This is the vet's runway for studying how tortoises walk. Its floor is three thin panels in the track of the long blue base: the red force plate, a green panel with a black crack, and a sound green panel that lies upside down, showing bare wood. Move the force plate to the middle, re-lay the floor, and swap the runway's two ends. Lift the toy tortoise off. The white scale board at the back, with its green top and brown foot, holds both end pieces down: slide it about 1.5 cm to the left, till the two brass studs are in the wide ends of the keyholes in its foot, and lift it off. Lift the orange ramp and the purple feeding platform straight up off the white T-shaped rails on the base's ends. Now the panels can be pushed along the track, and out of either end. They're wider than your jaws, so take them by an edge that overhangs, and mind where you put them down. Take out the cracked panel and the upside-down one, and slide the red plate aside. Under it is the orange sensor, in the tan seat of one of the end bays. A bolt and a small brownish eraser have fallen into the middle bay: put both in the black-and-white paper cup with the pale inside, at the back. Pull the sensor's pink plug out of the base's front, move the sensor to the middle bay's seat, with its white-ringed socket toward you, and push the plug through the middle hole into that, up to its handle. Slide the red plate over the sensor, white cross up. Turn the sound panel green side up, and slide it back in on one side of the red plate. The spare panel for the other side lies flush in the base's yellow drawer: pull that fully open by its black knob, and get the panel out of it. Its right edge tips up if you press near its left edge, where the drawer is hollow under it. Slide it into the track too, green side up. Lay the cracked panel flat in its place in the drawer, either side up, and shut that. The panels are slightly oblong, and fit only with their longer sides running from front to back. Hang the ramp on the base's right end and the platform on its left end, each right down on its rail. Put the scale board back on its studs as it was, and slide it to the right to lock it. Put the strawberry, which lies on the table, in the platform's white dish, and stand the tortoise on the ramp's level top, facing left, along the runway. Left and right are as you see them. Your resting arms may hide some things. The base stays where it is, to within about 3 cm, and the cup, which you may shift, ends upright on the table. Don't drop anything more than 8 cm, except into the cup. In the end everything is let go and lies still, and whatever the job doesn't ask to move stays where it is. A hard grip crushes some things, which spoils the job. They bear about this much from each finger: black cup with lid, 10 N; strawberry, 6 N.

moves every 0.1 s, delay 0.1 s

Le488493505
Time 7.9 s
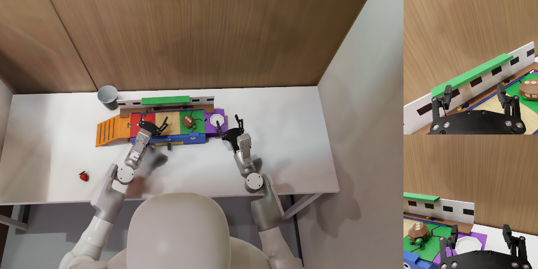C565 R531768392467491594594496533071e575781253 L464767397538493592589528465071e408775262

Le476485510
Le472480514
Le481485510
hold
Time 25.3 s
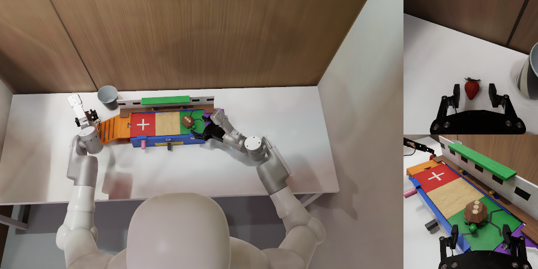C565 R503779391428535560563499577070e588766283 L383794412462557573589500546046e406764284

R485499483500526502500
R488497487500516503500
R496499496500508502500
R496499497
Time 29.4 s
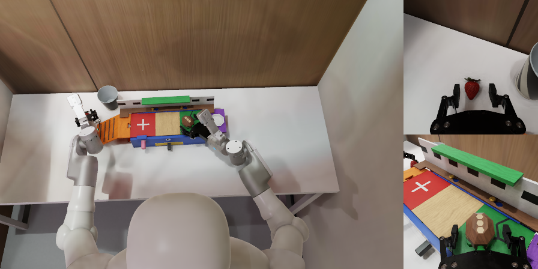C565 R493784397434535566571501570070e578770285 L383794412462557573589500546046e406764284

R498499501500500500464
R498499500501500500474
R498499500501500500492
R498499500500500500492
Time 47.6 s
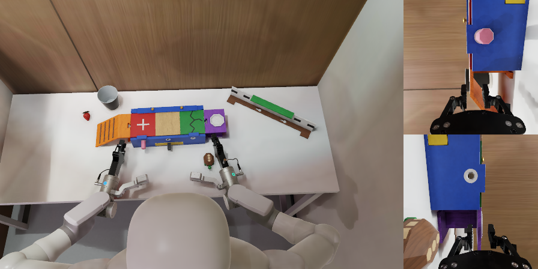C565 R518788382469500595500400500024e600761276 L428789377517501598501600499024e376747256

R492500523 L503497525501501501500
R492499523 L502496525
R494499520 L501497522
R496499514 L502498515
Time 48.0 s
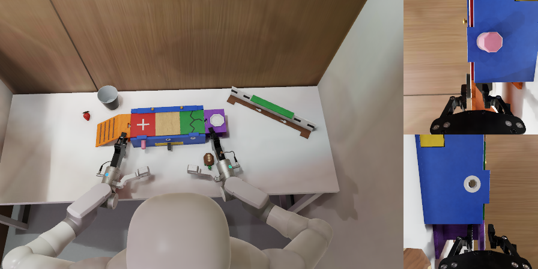C565 R515788390469500595500400500024e595762280 L429788385518500598500600500024e378750260

R498498509 L502499510
R499499504500500500476 L501500504500500500476
R500499502500500500476 L500500501500500500476
R500500500500500500487 L500500500500500500486
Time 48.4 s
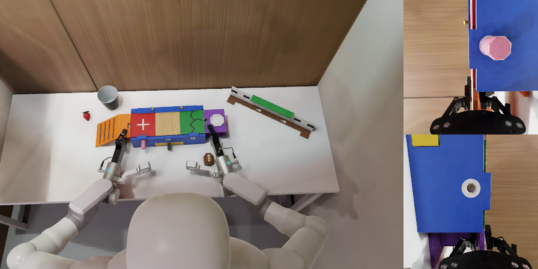C565 R514788393469500595500400500010e593763282 L430788388518500598500600500010e380751263

L500500500500500500495
L500500500500500500495
L499500500500500500495
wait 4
R500500500
R500499501 L500499501
R500497501 L500497501
R500494501 L500494501
R500491501 L500491501
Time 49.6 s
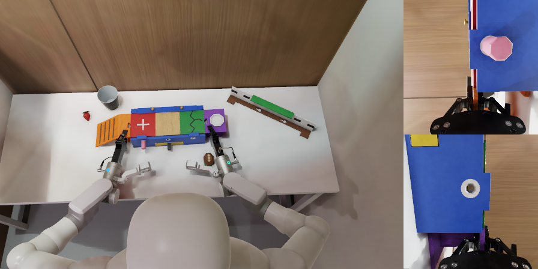C565 R514787393469501595500400500006e594762282 L430788388518500598500600500006e380751263

R500488501 L500489501
R500487501 L500487501
R500486501 L500487501
R500486501 L500487501
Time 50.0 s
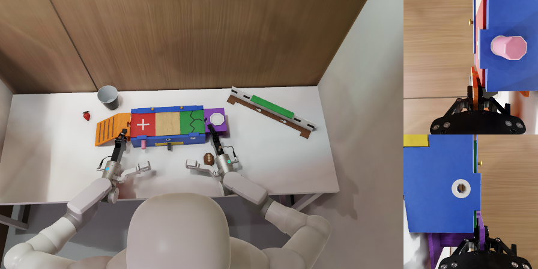C565 R514785393469501595499400501006e595761283 L430785388518501598500600499006e378749262

R500486501 L500488501
R500487501 L500487501
R500486501 L500487501
R500486501 L500487501
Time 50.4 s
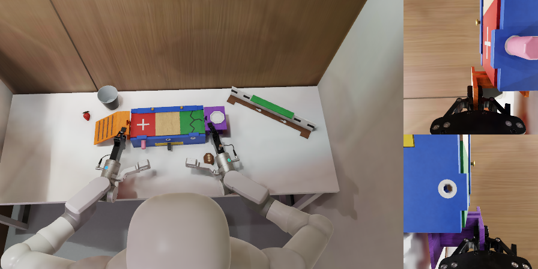C565 R514781393469501595499400501006e596760283 L430781388518501598500600499006e377748262

R500487501 L500488501
R500490501 L500491501
R501492501 L499493501
R501494501 L499495501
